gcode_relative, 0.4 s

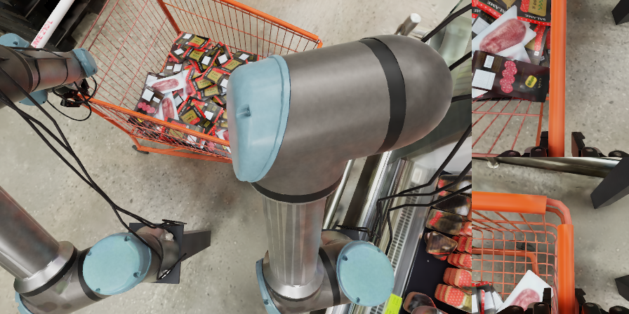R 345 -41 714, -2 -3 -100, -96 28 1, 25. L 531 609 746, -2 -8 -100, -96 28 -1, 26. Camera 84 -19 1616, 26 5 -97, 3 -100 -5

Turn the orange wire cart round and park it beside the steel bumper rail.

T1 G91 G1 X19.8 Y-43.3 Z-0.2 A0.2 B0.3 C4.0 S25.0
T2 G91 G1 X-23.5 Y-34.6 Z0.5 A-0.1 B0.2 C3.8 S25.2
